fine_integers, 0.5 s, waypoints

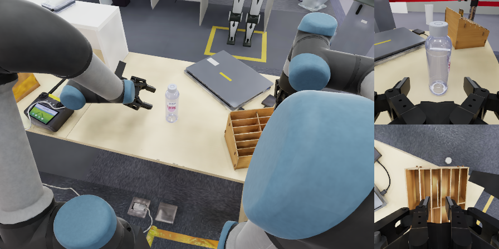R 451 -181 195, 0 0 -100, -94 -35 0, 26. L 500 270 110, 15 -89 -43, -99 -17 0, 85. Camera -120 -5 753, 62 14 -77, 22 -98 0
45128,-18085,19528,25829,-17878,79,2590,49955,27027,11016,16794,-14074,10622,8482

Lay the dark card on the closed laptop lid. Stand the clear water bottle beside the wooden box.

45165,-18208,15932,26073,-17538,90,2585,50260,22207,8672,16846,-14023,10643,8468
